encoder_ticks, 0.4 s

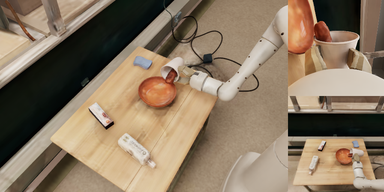R joints -30 61 51 116 3 -72 -123, 591 -205 146, 100 -1 -5, 5 -11 99, 87. Camera 278 620 1045, 32 -53 -78, -85 -52 0
1706,2742,2629,3363,2080,1225,650,87

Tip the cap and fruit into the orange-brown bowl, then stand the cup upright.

1763,2736,2622,3393,2122,1165,487,46
